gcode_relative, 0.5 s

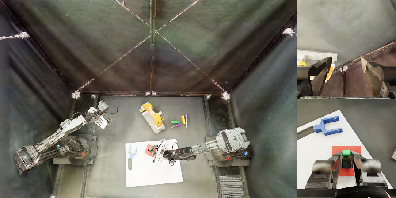R -7 -1 89, 26 59 -76, 91 -41 0, 16. L 182 285 173, 41 -41 -82, 71 70 0, 56. Camera -210 14 1247, 44 1 -90, 1 -100 0

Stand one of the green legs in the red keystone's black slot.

T1 G91 G1 X1.0 Y8.3 Z-2.3 A0.0 B0.0 C0.0 S9.3
T2 G91 G1 X0.0 Y0.0 Z0.0 A0.0 B0.0 C0.0 S57.4
